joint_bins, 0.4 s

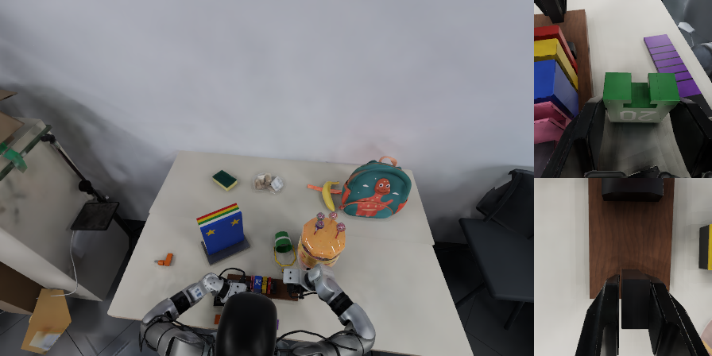R joints -47 -64 39 -13 13 36 67, 254 -134 31, 1 42 -91, 100 -1 0, 14. L joints -38 52 -47 -6 -27 3 -58, 188 10 24, -20 -85 -49, -98 22 0, 45. Camera -78 -38 1030, 64 3 -77, 8 -100 3

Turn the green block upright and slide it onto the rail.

128 128 128 128 128 128 128 0 118 179 144 60 95 194 139 0
